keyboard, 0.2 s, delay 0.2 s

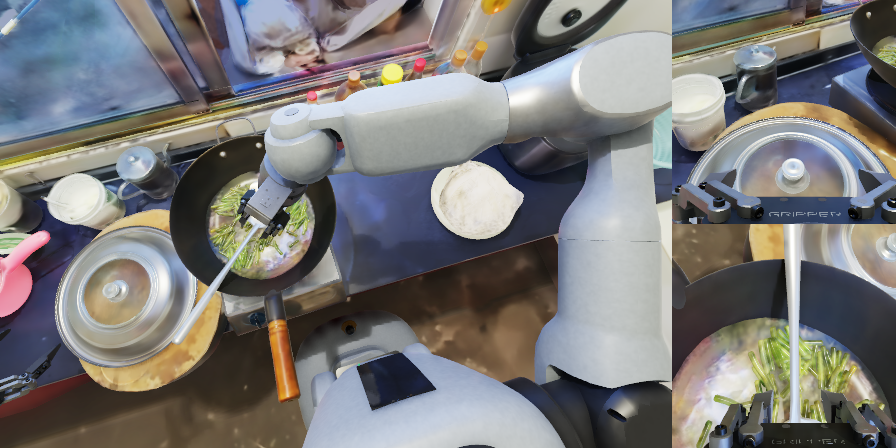R -174 636 174, -45 88 -16, -81 -32 50, 40. L -546 609 -30, 20 61 77, 97 -2 -24, 102. Camera 886, 0 96 29, 100 0 0

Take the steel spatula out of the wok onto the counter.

R> a2 f1 x1
